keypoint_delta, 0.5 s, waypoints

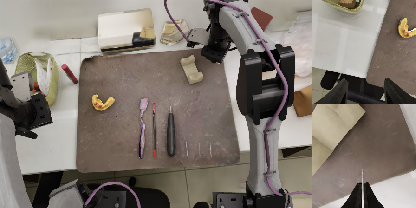R 146 804 442, 2 100 -5, 46 4 89, 2. L -320 651 209, -8 97 23, 95 0 32, 40. Camera 861, -5 94 34, 100 5 0

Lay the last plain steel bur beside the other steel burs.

R501481498501502512497500504 L501500500502499502494499500
